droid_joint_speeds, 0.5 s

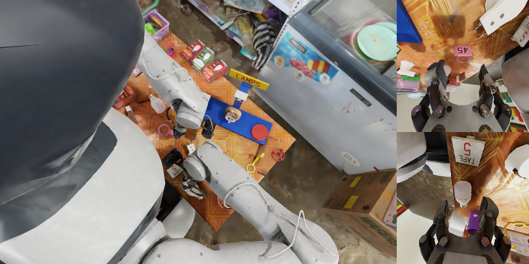R joints -14 -47 -21 -124 -22 -4 74, 144 -128 79, -27 0 -96, 96 4 -27, 73. L joints 2 -79 23 -97 2 23 -76, 256 55 96, -13 21 -97, -89 -45 2, 71. Camera 128 -177 925, 20 19 -96, 71 -71 1

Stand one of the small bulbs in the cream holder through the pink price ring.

[0.13, -0.06, -0.16, 0.00, 0.03, 0.05, -0.09, 0.39, -0.06, -0.05, 0.09, 0.01, -0.10, 0.03, 0.08, 0.41]
